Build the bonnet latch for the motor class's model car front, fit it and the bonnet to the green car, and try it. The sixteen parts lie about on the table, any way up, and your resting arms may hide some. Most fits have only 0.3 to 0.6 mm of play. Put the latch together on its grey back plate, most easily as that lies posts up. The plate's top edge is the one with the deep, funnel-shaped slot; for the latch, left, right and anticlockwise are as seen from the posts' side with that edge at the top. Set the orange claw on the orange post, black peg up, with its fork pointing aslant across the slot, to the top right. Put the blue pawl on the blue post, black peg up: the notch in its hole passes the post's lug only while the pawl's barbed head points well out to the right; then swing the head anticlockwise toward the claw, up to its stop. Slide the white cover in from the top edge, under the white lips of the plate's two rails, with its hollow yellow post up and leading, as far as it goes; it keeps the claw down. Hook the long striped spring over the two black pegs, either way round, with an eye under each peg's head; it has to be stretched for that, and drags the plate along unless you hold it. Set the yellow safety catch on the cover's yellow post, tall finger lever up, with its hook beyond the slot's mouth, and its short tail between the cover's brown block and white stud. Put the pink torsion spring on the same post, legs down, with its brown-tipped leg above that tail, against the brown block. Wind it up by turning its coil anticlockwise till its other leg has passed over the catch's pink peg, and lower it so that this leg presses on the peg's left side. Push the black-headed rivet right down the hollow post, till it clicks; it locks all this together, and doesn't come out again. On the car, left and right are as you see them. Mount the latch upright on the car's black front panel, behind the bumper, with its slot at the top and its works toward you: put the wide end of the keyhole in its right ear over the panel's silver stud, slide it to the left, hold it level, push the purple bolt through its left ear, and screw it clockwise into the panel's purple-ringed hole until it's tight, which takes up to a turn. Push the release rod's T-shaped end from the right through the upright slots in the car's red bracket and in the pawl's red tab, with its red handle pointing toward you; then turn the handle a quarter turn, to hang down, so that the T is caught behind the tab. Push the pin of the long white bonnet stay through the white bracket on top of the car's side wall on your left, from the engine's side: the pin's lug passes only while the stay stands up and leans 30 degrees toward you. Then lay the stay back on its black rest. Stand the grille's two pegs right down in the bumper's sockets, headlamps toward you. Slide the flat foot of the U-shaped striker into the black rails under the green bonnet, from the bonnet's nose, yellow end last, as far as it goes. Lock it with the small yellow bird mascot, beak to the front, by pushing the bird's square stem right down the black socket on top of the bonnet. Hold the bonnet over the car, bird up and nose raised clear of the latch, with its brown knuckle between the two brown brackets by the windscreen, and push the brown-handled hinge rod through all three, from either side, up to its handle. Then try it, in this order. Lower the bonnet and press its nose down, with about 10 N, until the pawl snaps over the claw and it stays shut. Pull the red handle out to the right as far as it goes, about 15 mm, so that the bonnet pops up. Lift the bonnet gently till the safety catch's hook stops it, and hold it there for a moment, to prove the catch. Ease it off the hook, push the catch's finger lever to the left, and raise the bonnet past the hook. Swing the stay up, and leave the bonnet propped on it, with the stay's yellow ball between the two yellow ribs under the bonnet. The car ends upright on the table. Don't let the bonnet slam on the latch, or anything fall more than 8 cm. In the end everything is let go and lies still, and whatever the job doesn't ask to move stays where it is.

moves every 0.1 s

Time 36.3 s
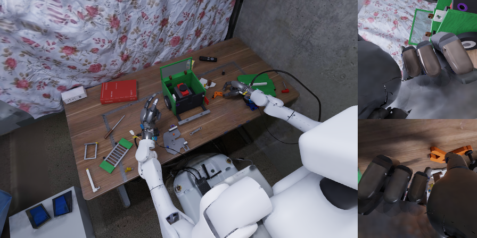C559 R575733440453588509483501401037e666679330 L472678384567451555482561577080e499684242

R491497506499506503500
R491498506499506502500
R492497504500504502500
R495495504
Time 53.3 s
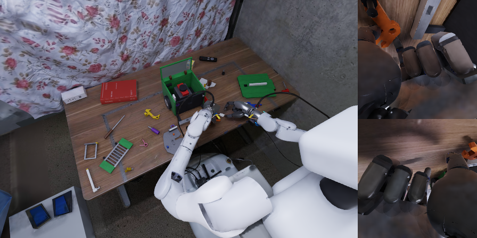C559 R572733399449586505492501400039e681672308 L552734390501600500510500599025e489679276

L471477493
L466483492501502501490
L468485490501503501490
L466487488501503500490
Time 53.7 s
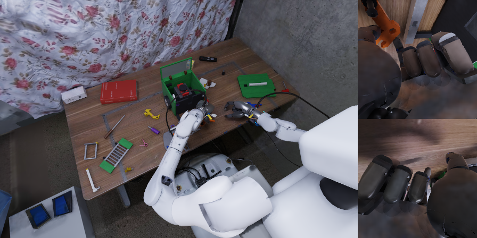C559 R572733399449586505492501400039e681672308 L540728385501600501514499599025e480674272

L464488490501502500490
L465491489500503501490
L465492487500503501490
L464491489501503500490
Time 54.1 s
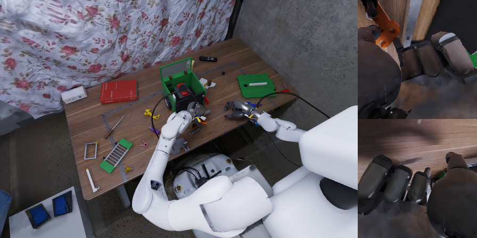C559 R572733399449586505492501400039e681672308 L528725379501600501519499598025e472668266

L463494489501503500490
L462497488500502501490
L463498488500502501490
L464499488501503501490
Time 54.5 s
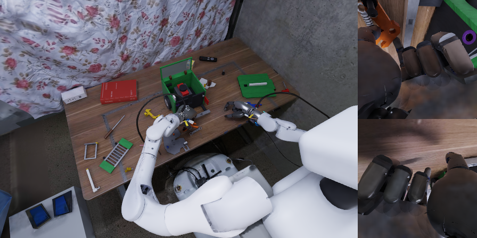C559 R572733399449586505492501400039e681672308 L515724373501600501524499597025e466662262

L463501488501503500490
L463502489500502500490
L464503489500502501490
L469503490
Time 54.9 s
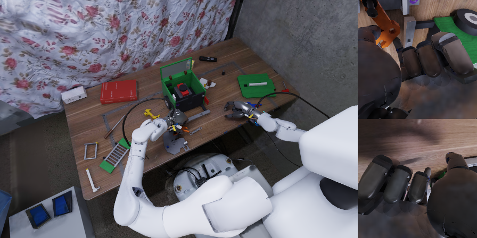C559 R572733399449586505492501400039e681672308 L502726368501600501528499596025e463657259

L473503492500502501490
L478502494
L484500497
L490504498
